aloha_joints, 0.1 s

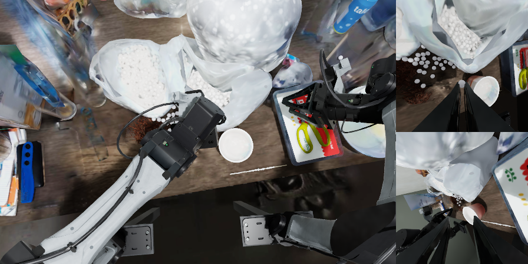R joints -27 95 79 -79 -49 -3, 308 -246 187, 30 70 -65, -31 -57 -76, 42. L joints -45 91 67 -38 -3 -46, 282 -34 121, 37 -28 -88, -1 -95 30, 10. Camera 148 -8 762, 19 -2 -98, -7 -100 1
[-0.779, 1.593, 1.170, -0.665, -0.058, -0.809, 0.11, -0.474, 1.664, 1.382, -1.371, -0.857, -0.049, 0.43]

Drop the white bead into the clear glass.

[-0.775, 1.502, 1.079, -0.532, 0.052, -0.636, 0.09, -0.416, 1.602, 1.285, -1.387, -1.043, -0.057, 0.43]
